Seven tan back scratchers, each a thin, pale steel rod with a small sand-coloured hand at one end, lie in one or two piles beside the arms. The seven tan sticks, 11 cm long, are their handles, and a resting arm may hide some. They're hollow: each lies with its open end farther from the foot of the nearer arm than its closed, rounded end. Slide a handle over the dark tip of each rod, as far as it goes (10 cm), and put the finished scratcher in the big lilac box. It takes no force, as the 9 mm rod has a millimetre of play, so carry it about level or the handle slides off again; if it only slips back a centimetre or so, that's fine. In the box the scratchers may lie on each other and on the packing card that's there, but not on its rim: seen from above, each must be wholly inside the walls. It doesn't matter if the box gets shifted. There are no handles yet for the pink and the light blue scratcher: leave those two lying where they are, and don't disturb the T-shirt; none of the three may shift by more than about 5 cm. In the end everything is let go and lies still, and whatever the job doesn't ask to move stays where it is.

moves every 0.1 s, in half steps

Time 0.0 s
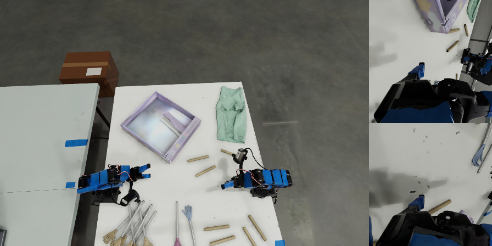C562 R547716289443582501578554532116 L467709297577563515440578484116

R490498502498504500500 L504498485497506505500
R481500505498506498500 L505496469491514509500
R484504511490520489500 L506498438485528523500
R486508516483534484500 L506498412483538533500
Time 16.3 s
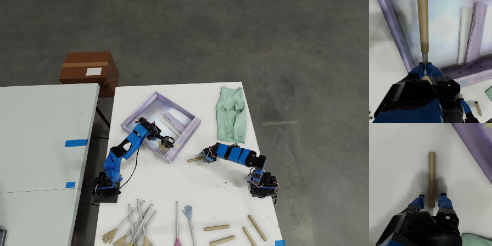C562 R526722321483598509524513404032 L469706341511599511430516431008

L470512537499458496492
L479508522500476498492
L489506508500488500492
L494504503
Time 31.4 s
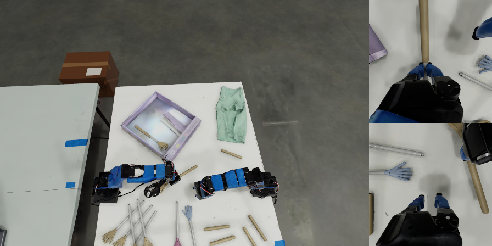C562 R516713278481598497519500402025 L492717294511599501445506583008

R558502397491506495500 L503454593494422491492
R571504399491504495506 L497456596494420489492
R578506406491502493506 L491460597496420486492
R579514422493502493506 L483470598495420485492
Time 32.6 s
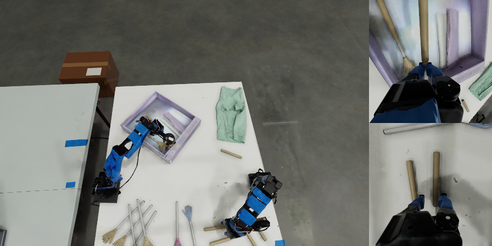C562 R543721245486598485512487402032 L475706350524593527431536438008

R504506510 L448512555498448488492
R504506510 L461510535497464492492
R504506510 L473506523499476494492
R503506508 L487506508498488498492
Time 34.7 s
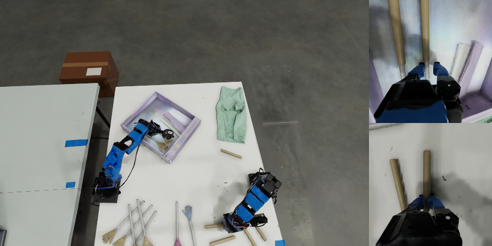C562 R543723251488599490509490401012 L468724357517595524445530422022

R461438547508498499490 L509458491
R454434564511498494490 L521442478498504498500
R454448580511500490490 L544432460499508496500
R460462592510500484490 L561440439497512496500
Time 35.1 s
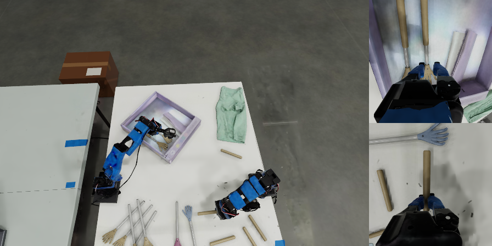C562 R535712265494600498513498401012 L472712351518596521444528422022

R472478602509500480490 L571464412492516499500
R477488607503500479490 L572488393488518502500
R490496603500500478490 L570498379488522504500
R497498596497502480490 L563498374492520501500
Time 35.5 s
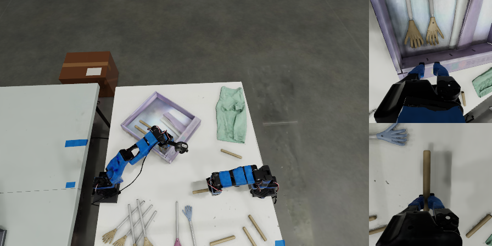C562 R531709286507600501516500401012 L487708330522597513436524427022

R503500566496502486490 L545504367490520504500
R503500544497504492490 L533504365491522506500
R505506519499500492490 L521502365493522505500
R503514508499500492490 L509504365493520507500
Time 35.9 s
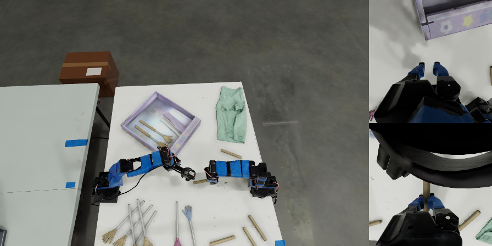C562 R531710294513599499514497401012 L493708303520598504427518434022

R500514502 L491504368493520509500
R498512502 L477504370496522513500
R498508502 L465502374498522512500
L458502379498520511500
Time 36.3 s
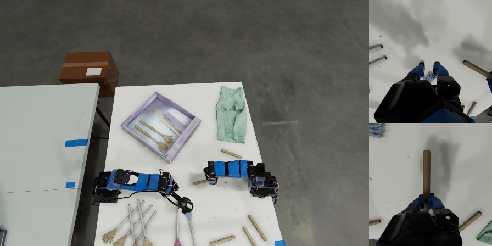C562 R531712294516599499515497401012 L490708277515599498418512444022

L445502387500520510500
L438504392502520510500
L427504402502520510500
L421504411504520510500
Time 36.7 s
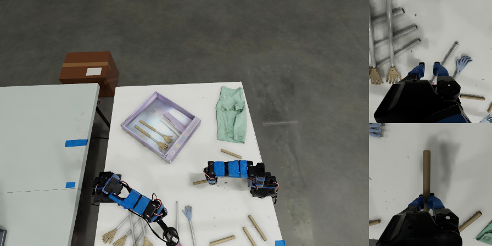C562 R531712294516599499515497401012 L478708255510599496412507454022

L414504421506520509500
L407504428506520509500
L414516443505518507500
L423526452505518503500
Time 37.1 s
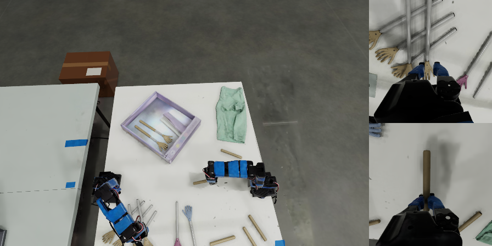C562 R531712294516599499515496401012 L461710242504600498407503464022

L439544471507514505500
L451558484509510505500
L467548495509504505500
L476532500507504503500
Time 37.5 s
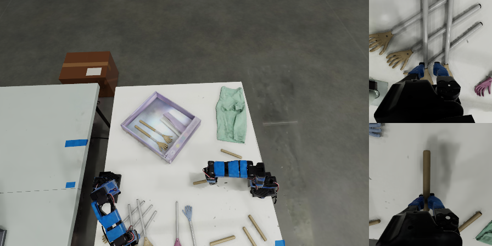C562 R531712294516599499515496401012 L453718237503600500405503469022

L486518502
L490510504
L494506503
L494506503
L494506503
L494508503
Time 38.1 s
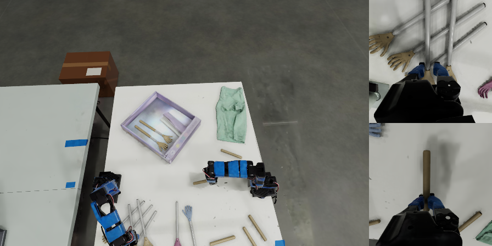C562 R531712294516599499515496401012 L452719237503600500405503470022

L496506503
hold
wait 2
L498516502
L498532502
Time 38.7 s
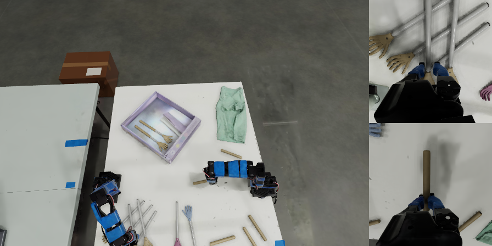C562 R531712294516599499515496401012 L452721237503600500405503470022

L497528505
L497516505
L503506504
L507504507500496500500
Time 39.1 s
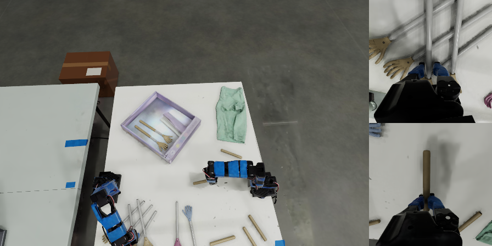C562 R531712294516599499515496401012 L451725238502600501405502470022

L511500504500496500477
L511496502500496500477
L512496500500496500488
L512494498500496500492
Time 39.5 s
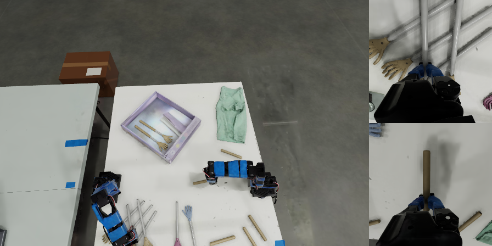C562 R531712294516599499515496401012 L452725239501600503405502469008

L510484498498496498492
L509474494493498497492
L516462497493508497492
L521452503493516497492
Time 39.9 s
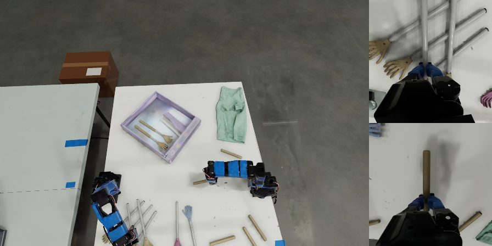C562 R531712294516599499515496401012 L453721240501600504404502472008

L534462523498534498492
L545472537500550502492
L555484554501562504492
L561492563499574504492
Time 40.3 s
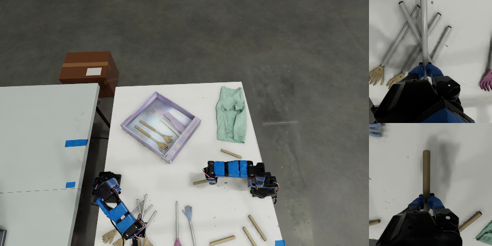C562 R531712294516599499515496401012 L462717248500600503402499518008

L560492571497574505492
L553496577497574505492
L543496580495574505492
L538494583495574505492
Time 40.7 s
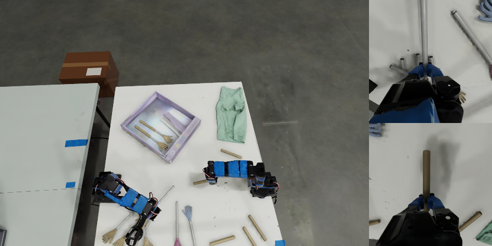C562 R531712294516599499515496401012 L471717263497600503431496572008

L531502580495570505492
L527510579493566505492
L516518564495552505492
L510522551494538503492
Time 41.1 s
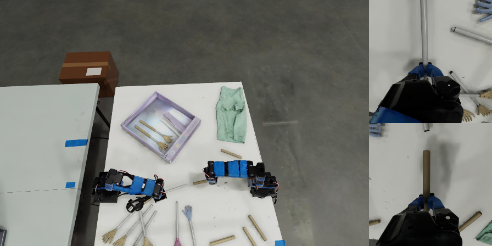C562 R531712294516599499515496401012 L475719277494600501471497596008

L505520532496522503492
L503516518498508500492
L511500508499504492492
L519486503497500484492
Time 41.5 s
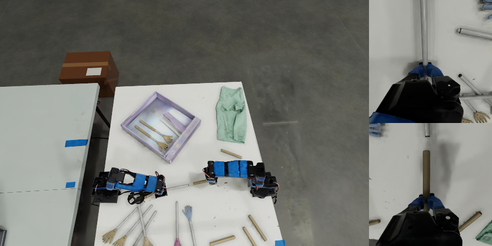C562 R531712294516599499515496401012 L476722280495600501479498598008

L514488502498500488492
L507492505499500494492
L505494503
L505494503
L505494503
L505494503
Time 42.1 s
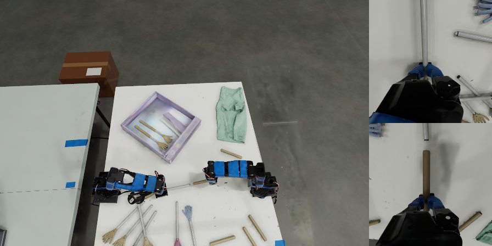C562 R531712294516599499515496401012 L477721280498600500479499598008

L503496504
L502498502
hold
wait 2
R492508501501500506490
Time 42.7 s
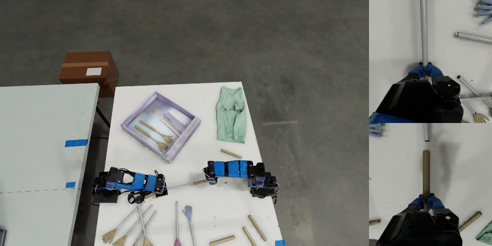C562 R531712294514599499515497401012 L478721280498600500479499598008

R486518500500498512490
R488516500499496508490
R492508501501496504490
R490506502501496506490
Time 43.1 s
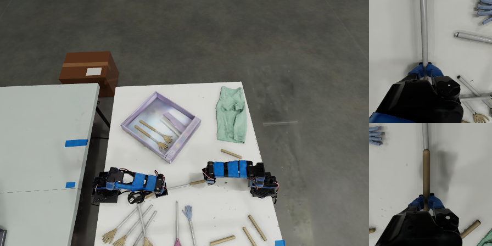C562 R528714294508600499517498402012 L477721280498600500479499598008

R490508502501496504490
R492508501501496504490
R494510499
R496510501
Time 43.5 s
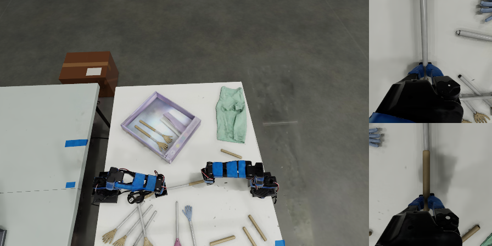C562 R527716295507600500519498402012 L477721280496600500479499598008

R496512501500498500490
R492504499501498504490
R494494499501498506490
R494496499500498514490
